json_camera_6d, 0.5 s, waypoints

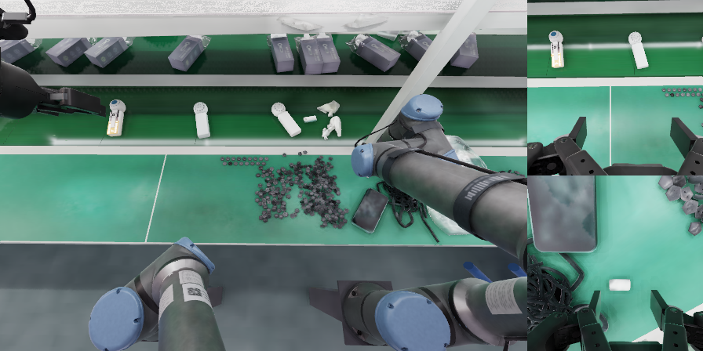R 384 -26 796, 2 44 90, -83 -49 26, 55. L -359 -126 433, 1 -6 100, 100 2 -1, 88. Camera 761, -1 -44 -90
{"right": {"position": [0.384, -0.026, 0.796], "rotation": [-0.556, 0.750, -0.358, -0.831, -0.494, 0.256], "gripper": 0.055}, "left": {"position": [-0.359, -0.126, 0.433], "rotation": [0.021, -0.998, -0.063, 1.000, 0.022, -0.010], "gripper": 0.088}}

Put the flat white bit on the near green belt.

{"right": {"position": [0.388, -0.017, 0.807], "rotation": [-0.548, 0.755, -0.360, -0.836, -0.487, 0.253], "gripper": 0.054}, "left": {"position": [-0.359, -0.126, 0.433], "rotation": [0.021, -0.998, -0.063, 1.000, 0.022, -0.010], "gripper": 0.088}}
